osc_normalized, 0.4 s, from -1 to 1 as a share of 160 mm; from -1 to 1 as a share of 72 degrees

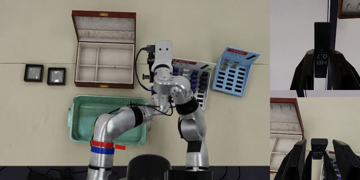R 447 -30 275, 83 7 -56, 6 -100 -4, 38. L 437 -27 241, 100 6 -8, -5 100 4, 19. Camera 1 35 1367, 28 1 -96, 3 -100 0

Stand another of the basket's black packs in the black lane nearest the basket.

[0.001, 0.003, 0.001, 0.001, 0.000, -0.003, 0.83, 0.000, 0.001, -0.001, -0.001, 0.000, 0.001, 0.84]
